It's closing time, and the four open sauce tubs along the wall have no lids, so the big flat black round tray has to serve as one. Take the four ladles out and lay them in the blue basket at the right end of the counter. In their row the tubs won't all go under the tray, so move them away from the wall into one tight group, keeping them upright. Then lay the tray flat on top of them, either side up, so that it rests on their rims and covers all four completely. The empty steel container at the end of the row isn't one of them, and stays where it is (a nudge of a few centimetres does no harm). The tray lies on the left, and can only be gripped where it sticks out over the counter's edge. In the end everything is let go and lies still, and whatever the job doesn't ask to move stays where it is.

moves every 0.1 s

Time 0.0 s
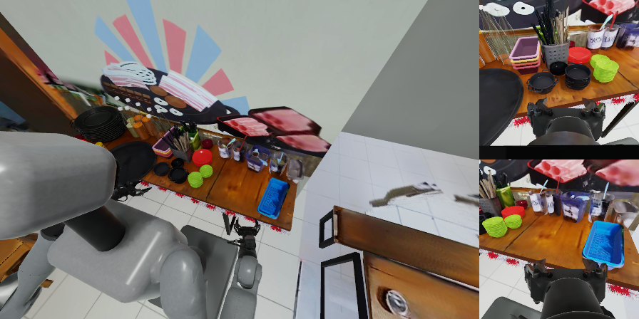C552 R509728321501560580600500499090e481659174 L355723374541557571585503448089e310683236

R506494505500499500495
R512489510500498500495
R527475523501496499486
R537465532501495499488
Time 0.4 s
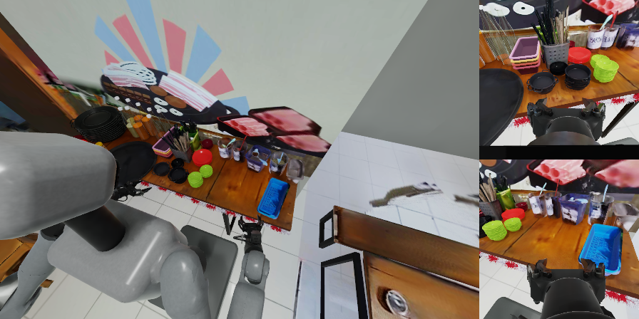C552 R515722325497561580600502502080e490661177 L355723374541557571585503448089e310683236

R545456539502494497480e566496529
R546454541502493497486e569483533
R544463542501493497479
R543468545503495497486
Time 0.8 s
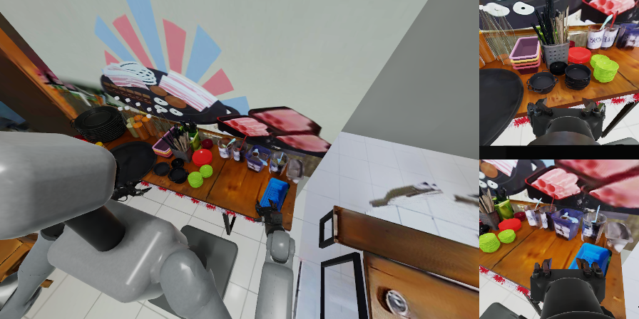C552 R533707341492559581600500510057e513658190 L355723374541557571585503448089e310683236

R540474549505497498483
R538479552507498499490e546479541
R534490555508500499494e543476543
R532501554507501499500
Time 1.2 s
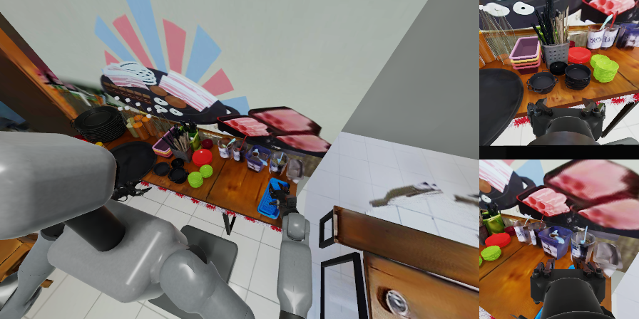C552 R549699362493549587599497510045e531651206 L355723374541557571585503448089e310683236

R528508557509501500500
R529510561511503500500
R526518562510504500500
R524522564510503500500
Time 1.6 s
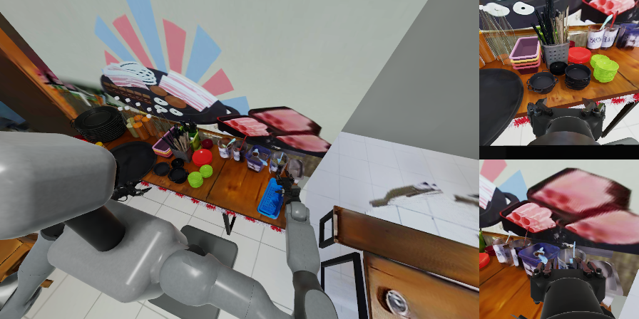C552 R562700386498530595600498503045e543641230 L355723374541557571585503448089e310683236

R521526562509503499500
R520529560507503498500
R510525545505501499500
R503520531503500499500
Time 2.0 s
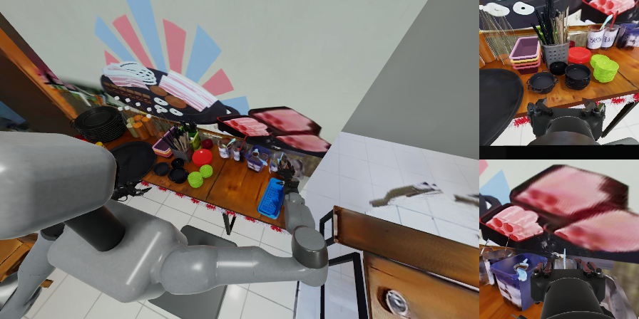C552 R570706407503518598600497498045e548634261 L355723374541557571585503448089e310683236

R501512514
R499506505
hold
hold
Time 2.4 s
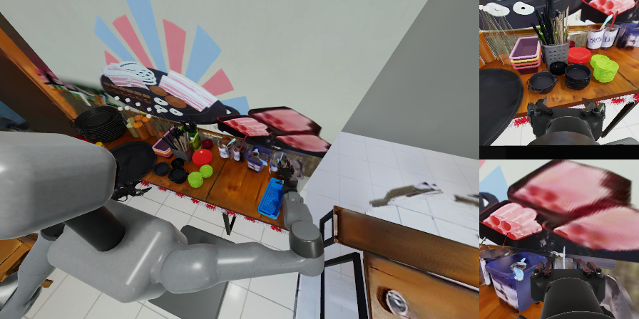C552 R570708409503518598600497498045e548635266 L355723374541557571585503448089e310683236

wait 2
R500501505500498500500
R501501509500497500500
R503503520500494500500
R503505528499492500500
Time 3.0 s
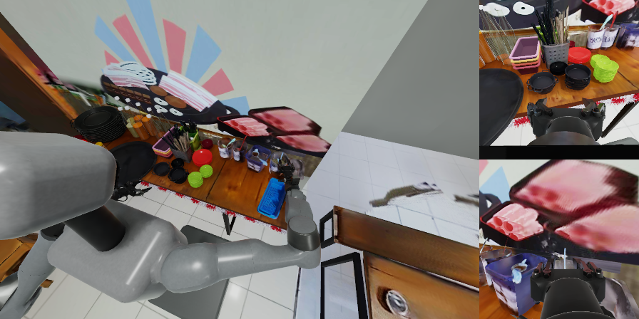C552 R571709414496517598600498504045e547637271 L355723374541557571585503448089e310683236

R503506531499495499500
R500506530e493516526
R496506522e495514517
R497504513
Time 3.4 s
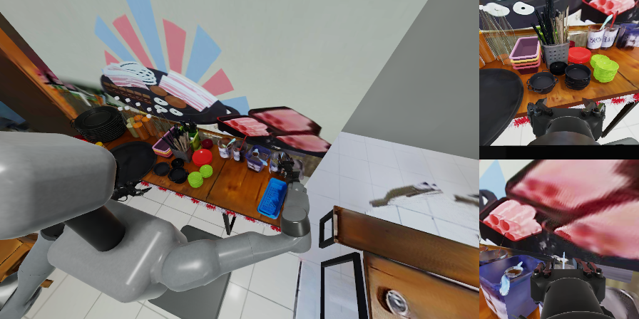C552 R571710424494518598600497507045e545642280 L355723374541557571585503448089e310683236

R499503505500499500460
R500501502500499500460
R500501500500500500466
R500500500500500500486
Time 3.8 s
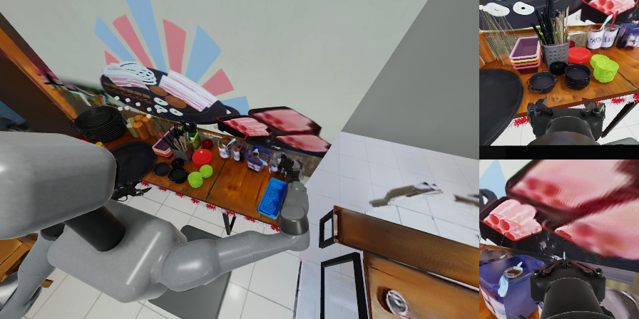C552 R571710425493517598600497508003e545642281 L355723374541557571585503448089e310683236

hold
hold
hold
R500493499
R499485499
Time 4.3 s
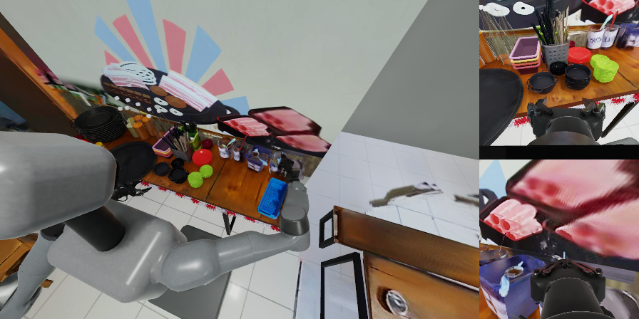C552 R571709425492518598600497508003e545641280 L355723374541557571585503448089e310683236

R500466498
R500453497
R502455497
R502467497
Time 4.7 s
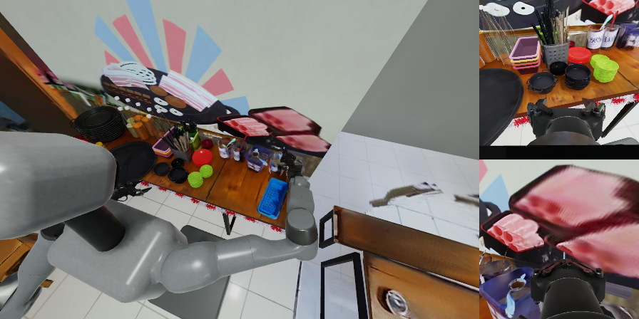C552 R570696424492518598600497508003e546635274 L355723374541557571585503448089e310683236

R501485498
R501493499
hold
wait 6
R499500495497501500498
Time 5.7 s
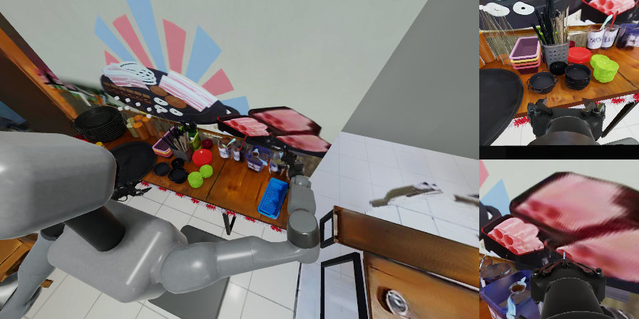C552 R570694423493519598600497508002e547633271 L355723374541557571585503448089e310683236

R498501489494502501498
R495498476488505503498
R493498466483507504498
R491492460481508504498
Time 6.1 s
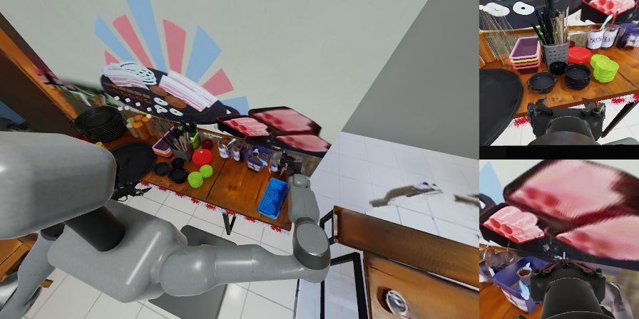C552 R568698412500541591600502500002e548629260 L355723374541557571585503448089e310683236

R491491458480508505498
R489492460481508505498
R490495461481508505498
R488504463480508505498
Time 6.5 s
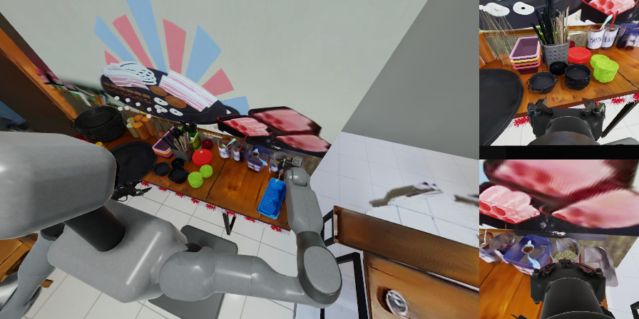C552 R565700393506568573599507485000e547626248 L355723374541557571585503448089e310683236

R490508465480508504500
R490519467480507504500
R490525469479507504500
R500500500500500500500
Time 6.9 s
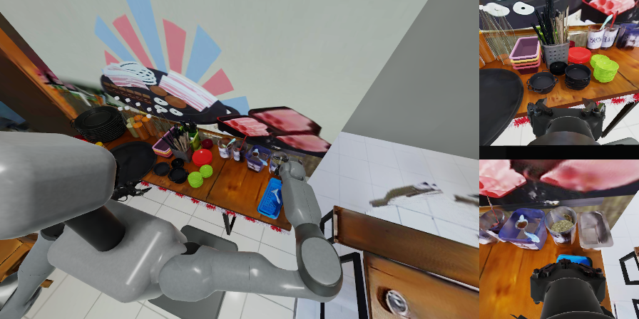C552 R560708380507584553596509474000e546619251 L355723374541557571585503448089e310683236

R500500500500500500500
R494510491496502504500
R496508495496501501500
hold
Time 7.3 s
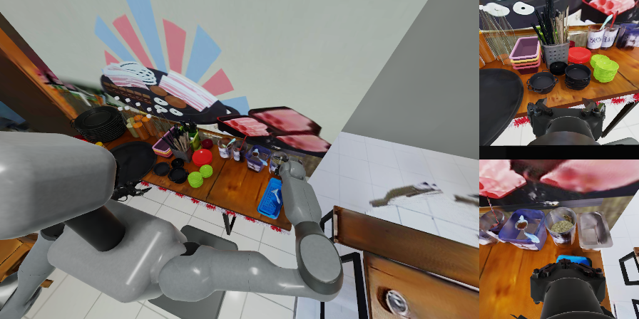C552 R560709379506585552596510473000e546617252 L355723374541557571585503448089e310683236

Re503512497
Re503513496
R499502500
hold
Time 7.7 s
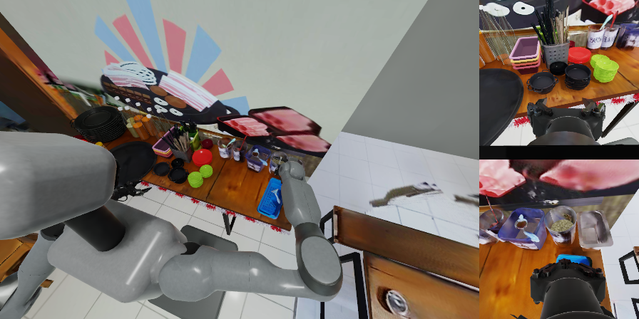C552 R559709379506586551596510473000e546619252 L355723374541557571585503448089e310683236

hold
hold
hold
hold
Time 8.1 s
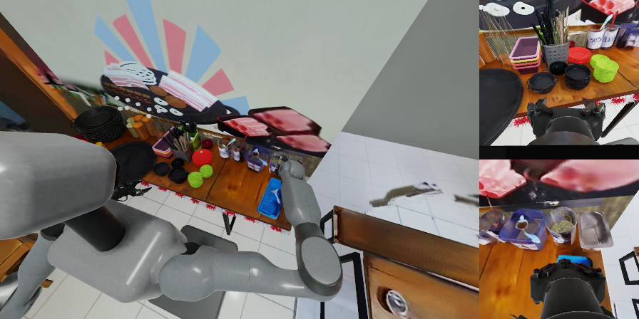C552 R559709379506585552596510473000e546619252 L355723374541557571585503448089e310683236

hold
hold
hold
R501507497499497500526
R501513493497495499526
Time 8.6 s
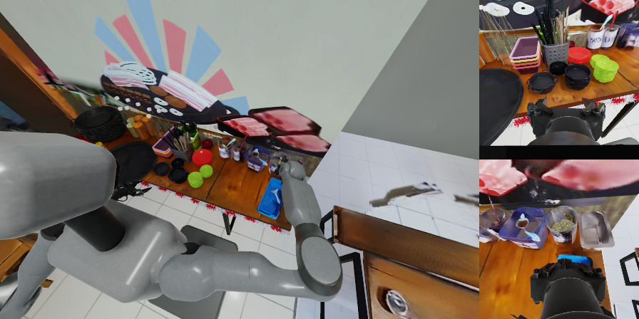C552 R559711378505586551596509475012e546619252 L355723374541557571585503448089e310683236

R503529484492490498522e496483514
R502539480489485497507e495480522
R507549474487484495500
R506553473486482495500
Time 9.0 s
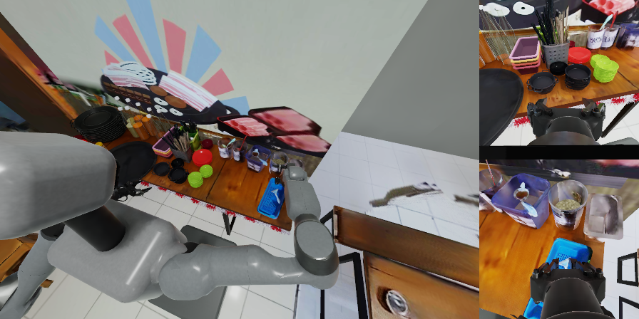C552 R560726370499592538600503496026e545614260 L355723374541557571585503448089e310683236

R504553472486483496500e492487542
R504550473487484496500e489487547
R505536479489488496500
R504524486493492498500
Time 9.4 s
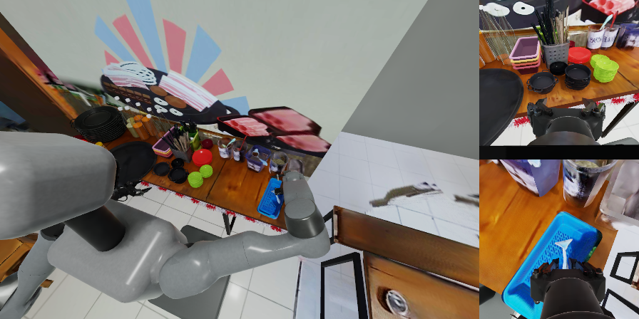C552 R561743361497597524599500515026e542610274 L355723374541557571585503448089e310683236

R501511495497496499500
R501505497e496495510
Re496494508
hold
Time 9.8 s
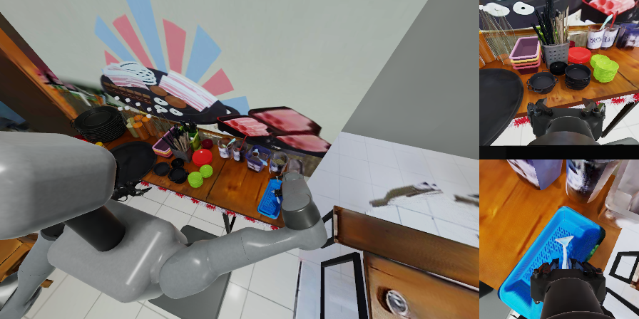C552 R562745360497598521599500517026e541610277 L355723374541557571585503448089e310683236

R500497502
R500498502
hold
hold
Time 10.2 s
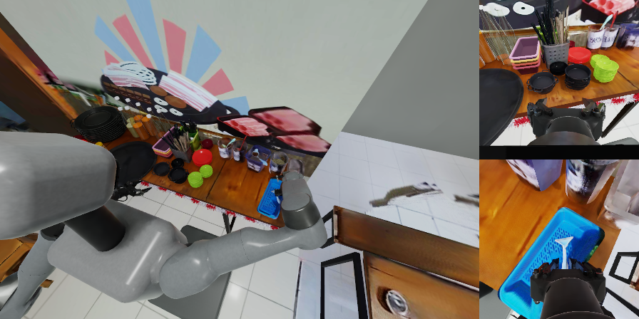C552 R562745360497598521599499517026e541610278 L355723374541557571585503448089e310683236

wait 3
R501503501
R501507503
R500516504
R500522506e494506525
